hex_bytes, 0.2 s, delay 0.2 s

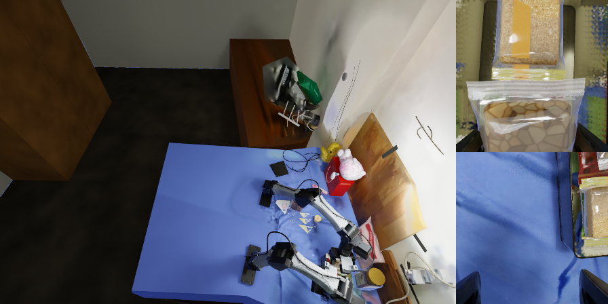R 436 1210 170, 8 96 28, 96 1 -29, 72. L 576 1290 270, -8 88 -46, -99 -1 14, 62. Camera 1382, 0 78 62, 100 0 0

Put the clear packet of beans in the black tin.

80080080080080080044A7E480A8457DF7F982061D
